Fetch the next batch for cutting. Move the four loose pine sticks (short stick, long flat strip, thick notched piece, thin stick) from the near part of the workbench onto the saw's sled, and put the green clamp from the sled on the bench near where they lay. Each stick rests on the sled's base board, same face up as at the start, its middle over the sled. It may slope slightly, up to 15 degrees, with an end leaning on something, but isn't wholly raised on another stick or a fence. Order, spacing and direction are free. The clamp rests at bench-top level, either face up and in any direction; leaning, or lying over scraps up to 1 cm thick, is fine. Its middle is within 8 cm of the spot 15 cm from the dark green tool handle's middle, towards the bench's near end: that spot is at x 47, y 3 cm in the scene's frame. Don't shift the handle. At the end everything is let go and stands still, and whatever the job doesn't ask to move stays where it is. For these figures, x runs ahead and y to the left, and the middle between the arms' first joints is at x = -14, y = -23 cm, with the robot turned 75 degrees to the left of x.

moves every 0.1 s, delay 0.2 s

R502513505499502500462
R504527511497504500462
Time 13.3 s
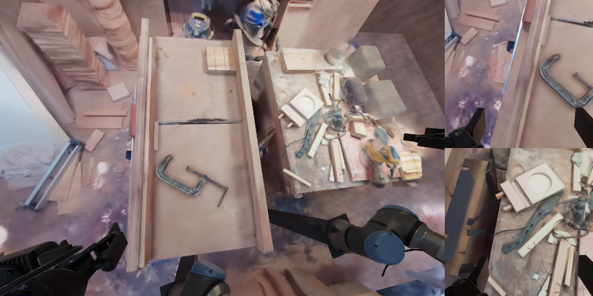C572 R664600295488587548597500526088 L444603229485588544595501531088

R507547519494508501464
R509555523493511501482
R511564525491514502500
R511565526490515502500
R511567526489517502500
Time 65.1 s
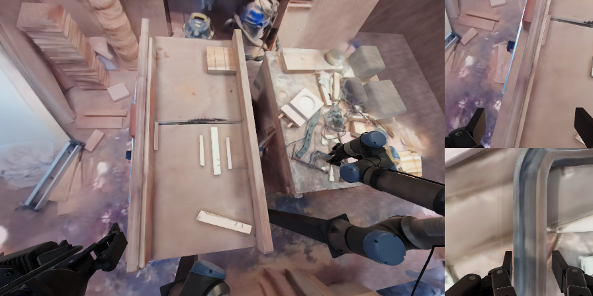C572 R689713300514599495465500406042 L444603229485588544595501531088

R500435501501500501540
R499428501501500501540
R499426501500500500540
R499429501500500500530
R500443501500500500517
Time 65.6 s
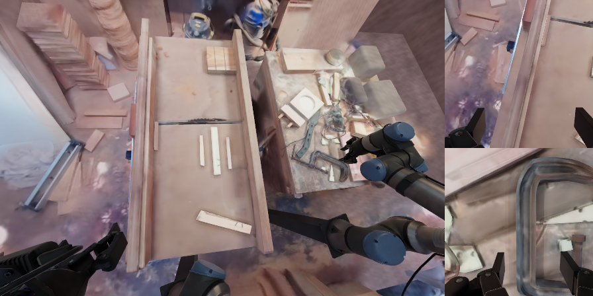C572 R689684300513599495465500407078 L444603229485588544595501531088

R500453501
R500476500
R500489500
hold
hold
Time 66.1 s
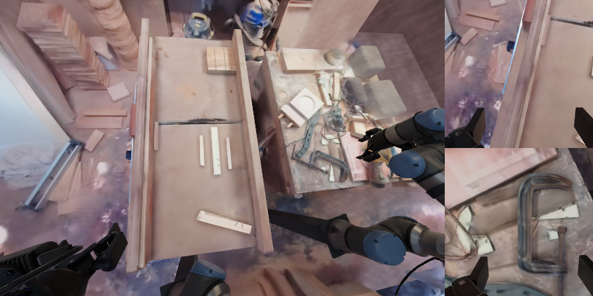C572 R689669300513599495465500407088 L444603229485588544595501531088

hold
hold
hold
hold
hold
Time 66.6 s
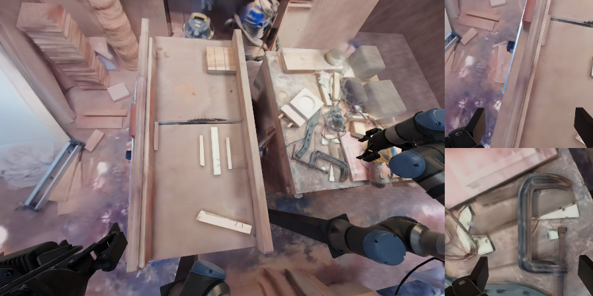C572 R689669300513599495465500407088 L444603229485588544595501531088

hold
hold
hold
hold
hold
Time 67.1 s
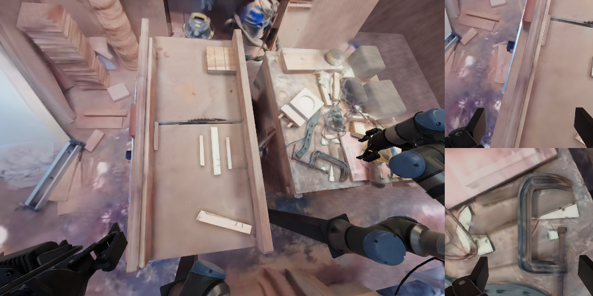C572 R689669300513599495465500406088 L444603229485588544595501531088

done
